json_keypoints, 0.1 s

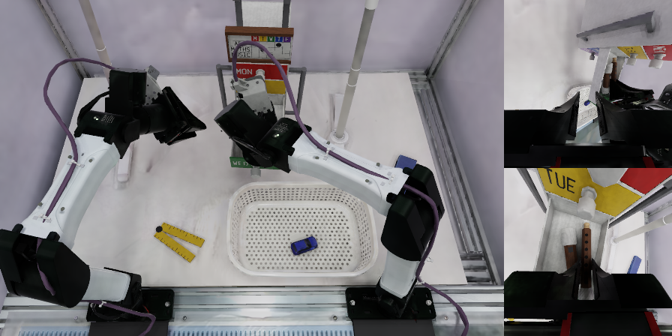R 349 -27 230, 84 -9 -53, 8 -96 28, 20. L 340 143 261, 61 -50 -62, 10 -73 68, 30. Camera -175 0 944, 51 2 -86, 0 -100 -2
{"right": {"points": [247.6, -16.8, 293.6, 347.4, -8.3, 224.5, 350.4, -46.4, 235.8]}, "left": {"points": [267.4, 202.0, 335.9, 342.8, 124.2, 278.5, 337.9, 160.9, 244.4]}}

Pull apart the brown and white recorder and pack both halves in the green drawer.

{"right": {"points": [244.3, -20.3, 298.5, 345.8, -19.1, 233.8, 347.6, -38.3, 239.3]}, "left": {"points": [267.5, 202.1, 336.1, 342.8, 124.3, 278.7, 338.0, 160.8, 244.6]}}
